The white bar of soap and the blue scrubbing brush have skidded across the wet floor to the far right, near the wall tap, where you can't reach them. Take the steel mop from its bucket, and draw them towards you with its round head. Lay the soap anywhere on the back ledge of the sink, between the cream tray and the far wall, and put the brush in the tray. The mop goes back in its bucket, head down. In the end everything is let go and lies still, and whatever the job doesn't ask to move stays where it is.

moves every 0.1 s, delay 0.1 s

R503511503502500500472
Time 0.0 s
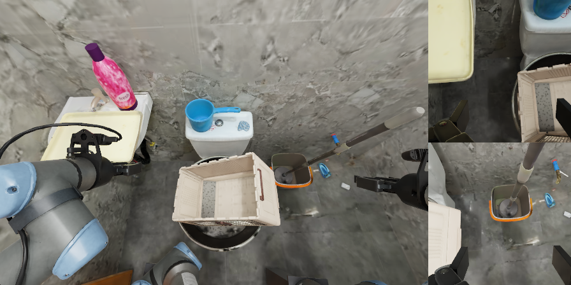C561 R611630290505588547600498493088 L428629303505587548600498495087

R506523506503500500472
R512543510505499500474
R515553513507499499491
R519565515508498499500
R519569517509499499500
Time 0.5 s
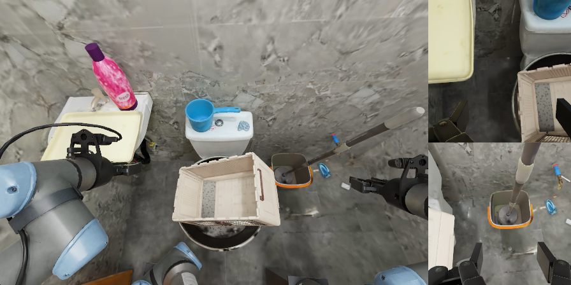C561 R616645294505584553600498494060 L428629303505587548600498495087

R519572518509499500500
R518573519509499500500
R517572519509498499500
R516573519508498499500
R515573520508499499500
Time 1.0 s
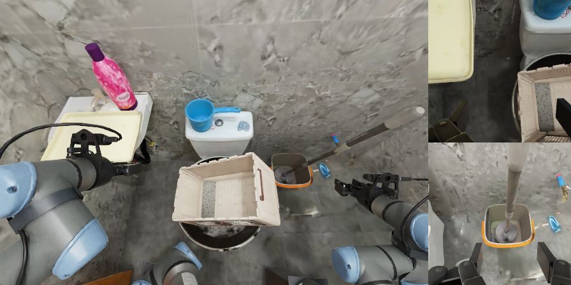C561 R624677303504575565600497496060 L428629303505587548600498495087

R515573521508499500500
R513573521509499499500
R512573521508499499500
R510574522508499499500
R510574523508499500500
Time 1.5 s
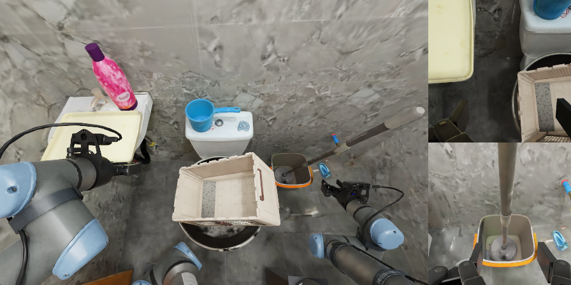C561 R630709313504566575600497498060 L428629303505587548600498495087

R508573524508498500500
R508573524508498500500
R507572525507499499500
R506573525508499499500
R504572526507499499500
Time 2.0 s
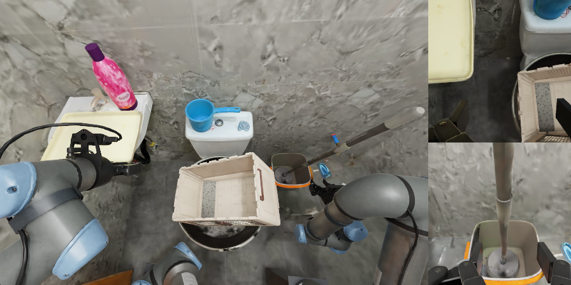C561 R633742324503555583600496499060 L428629303505587548600498495087

R504573527508498500500
R503571527507499500500
R503570527508499500500
R501561523506499499500
R501554520505499500500
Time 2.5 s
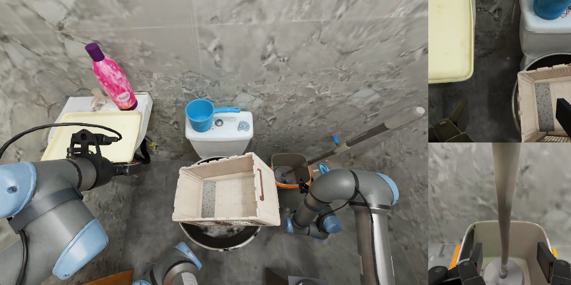C561 R635773336501545589600495501060 L428629303505587548600498495087

R501537513503500500500
R500526509503500500500
R500511504
R500505501
hold
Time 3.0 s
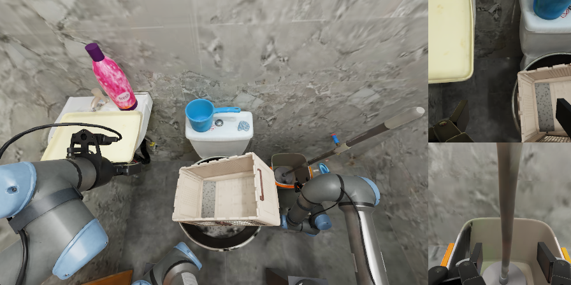C561 R635787341501540592600495501060 L428629303505587548600498495087

hold
R500501511
R500501521
R500501536
R500499541
R499499541
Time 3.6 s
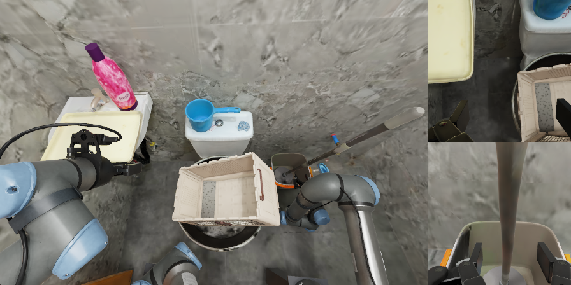C561 R635788349501541591600495501060 L428629303505587548600498495087

R499499535
R499499527
R500498522
R500498512500500500460
R500499505500500500460
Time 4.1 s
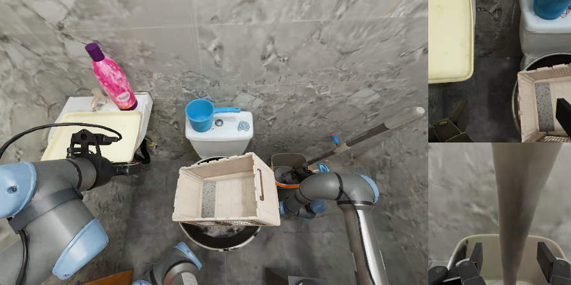C561 R634788362501541591600495501060 L428629303505587548600498495087

R500499501500500500460
R500499501500500500460
R500499501500500500474
R500499501500500500476
R500499500500500500476
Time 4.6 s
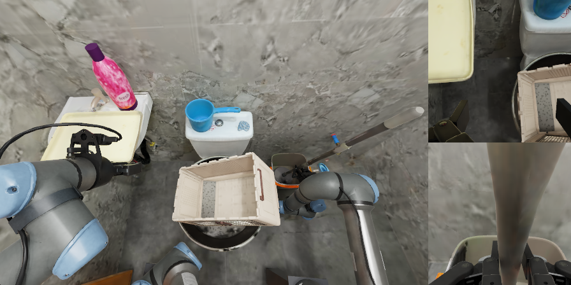C561 R635788363501541591600495501025 L428629303505587548600498495087

R500499500500500500476
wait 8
R500489500
R500477500
R500459500
R500450500
R501436499
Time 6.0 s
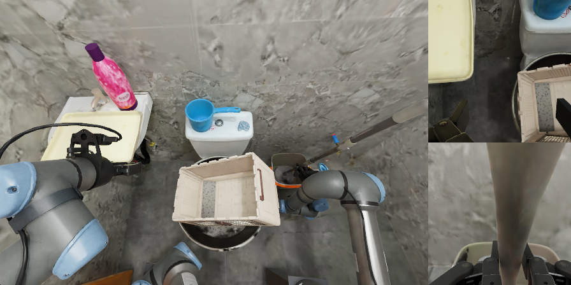C561 R634778363501541591600495501025 L428629303505587548600498495087

R501430499
R501424499501500500490
R501425499
R503425498
R505425498
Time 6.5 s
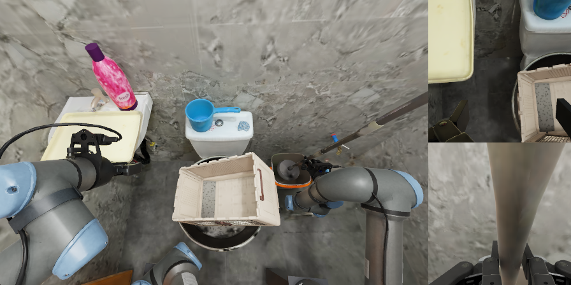C561 R635746363501540592600495501025 L428629303505587548600498495087

R521432497
R535439496
R558461493
R567477492
R576495492
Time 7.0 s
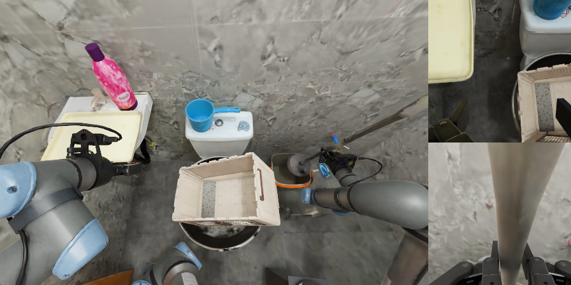C561 R649720361501540592600495501025 L428629303505587548600498495087

R575499492
R576502492
R576504491
R576505493
R575507494
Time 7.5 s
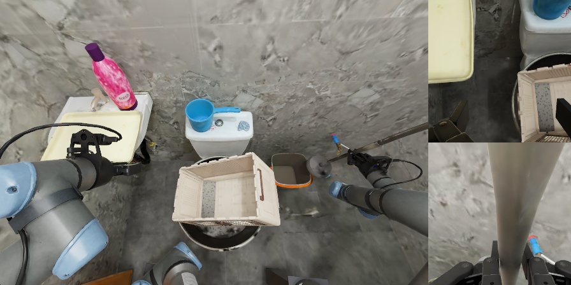C561 R683718357501540592600495501025 L428629303505587548600498495087

R574513500501501500490
R573518504501502500490
R570527512500503500490
R567530517499504501490
R560538524499505501490
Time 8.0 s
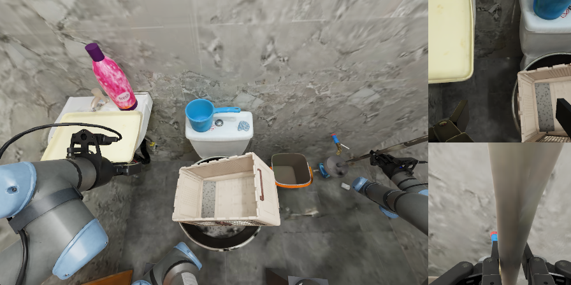C561 R716725359503539592600494499025 L428629303505587548600498495087

R557541527500505501490
R553546530500505500490
R553546531500506500490
R550545530499506500490
R549543529499506501490
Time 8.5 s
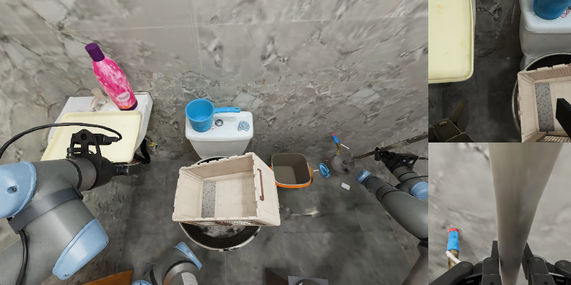C561 R740742372511539592599495491025 L428629303505587548600498495087

R541537524500504501490
R534532520500504500490
R523523512
R517517509
R508510504
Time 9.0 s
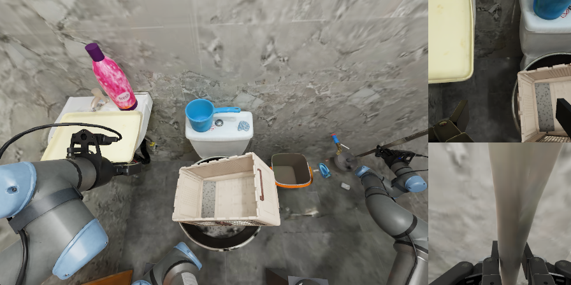C561 R756755382516539591599494485025 L428629303505587548600498495087

R503505501
R500503498
R500502499
hold
hold
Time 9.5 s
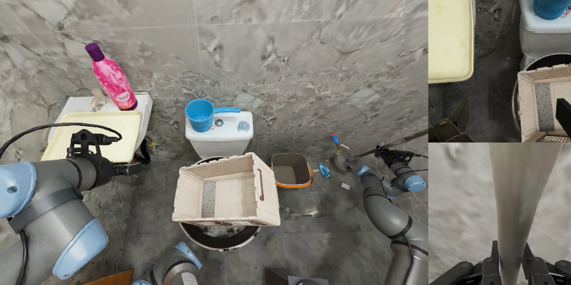C561 R758757383516539591599495485025 L428629303505587548600498495087

hold
R500502499
R498513500501505500490
R495524501501510500490
R490541504502518500490
R488549506503521499490
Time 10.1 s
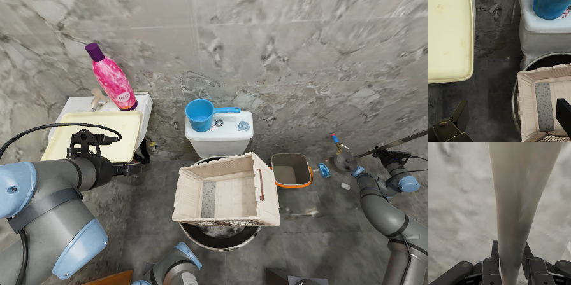C561 R757762383524538589597494477025 L428629303505587548600498495087

R487551504503520499490
R488546502503516499490
R486538498503510499490
R483535495504507498490
R475522491503498498490
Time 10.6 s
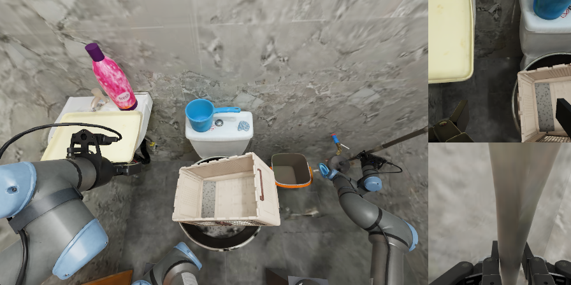C561 R752782384546533582588495453025 L428629303505587548600498495087

R469510490502491499490
R465501490501486500490
R466497490502486499490
R466497488503486499490
R466498485504486499490
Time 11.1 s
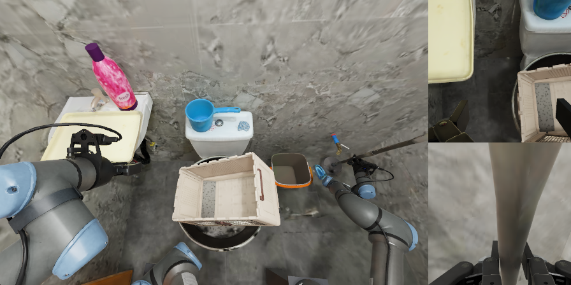C561 R737786379534530589594495466025 L428629303505587548600498495087

R467497483504486499490
R468497483504486499490
R469497485503486499490
R470498488503486500490
R469498492502488499490
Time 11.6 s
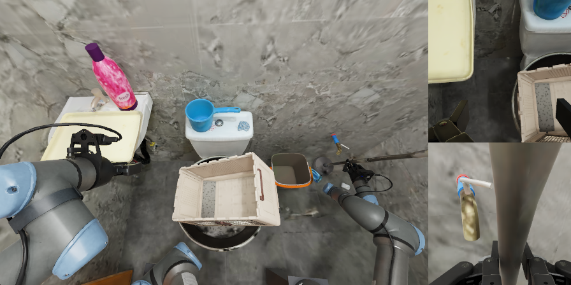C561 R722786372513525596599495487025 L428629303505587548600498495087

R469498495502489500490
R466501497500493500490
R465498500501495500490
R471498500
R479497501
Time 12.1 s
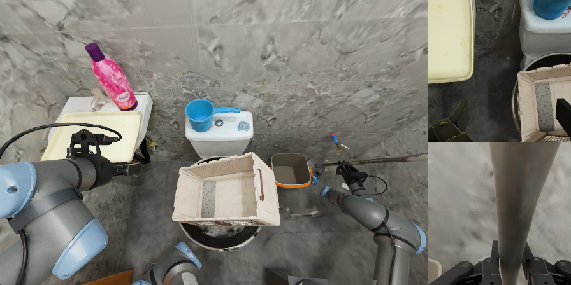C561 R708786369501523597600495500025 L428629303505587548600498495087

R490497501
R495498501
R500498501
hold
hold
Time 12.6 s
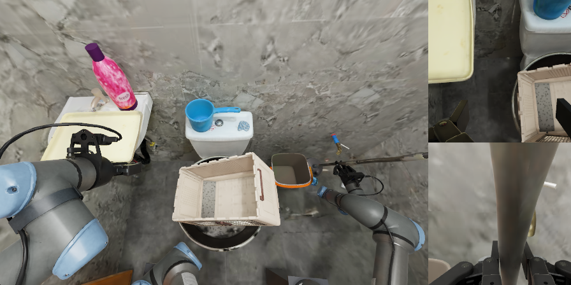C561 R704786370501523597600495501025 L428629303505587548600498495087

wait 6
R491500500
R482500501
R474499502
R475499502
R476499496499500500490
R478500491498499500490
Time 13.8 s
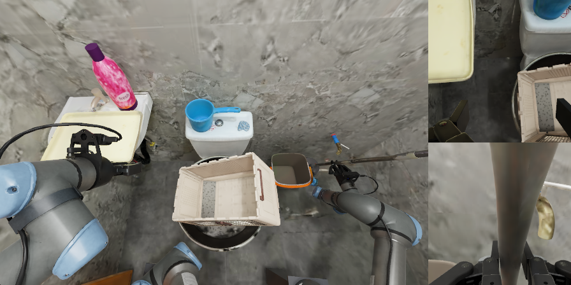C561 R695785370501523597600495501025 L428629303505587548600498495087

R487499484497498500490
R494499481497498499490
R501499477497498499490
R501500477497498500490
R502500476497497500490
